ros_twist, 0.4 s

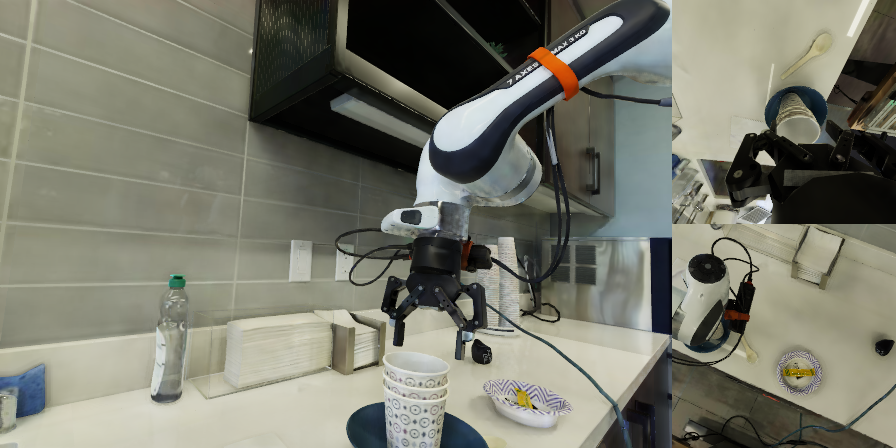R 504 108 156, -6 22 -97, -98 -20 2, 83. Camera 232 527 295, 76 -65 8, -65 -75 6

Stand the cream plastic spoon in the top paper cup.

twist: {linear: {x: 0.015, y: -0.094, z: 0.006}, angular: {x: -0.03, y: -0.01, z: -0.20}}
gripper: {position: 0.083}
